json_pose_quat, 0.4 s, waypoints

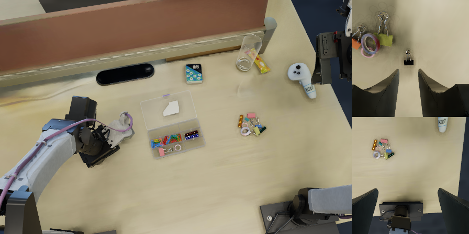R 272 -359 317, 44 -1 -90, -3 -100 0, 87. L 249 240 38, 7 -22 -97, -92 -39 2, 27. Camera 3 43 868, 38 -6 -92, -16 -99 0
{"right": {"position": [0.272, -0.359, 0.317], "rotation": [0.001, 0.974, -0.015, 0.228], "gripper": 0.087}, "left": {"position": [0.249, 0.240, 0.038], "rotation": [0.072, 0.827, -0.549, 0.091], "gripper": 0.027}}

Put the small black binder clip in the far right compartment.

{"right": {"rotation": [0.001, 0.973, -0.015, 0.228]}, "left": {"position": [0.247, 0.241, 0.016], "rotation": [0.073, 0.832, -0.542, 0.091], "gripper": 0.028}}
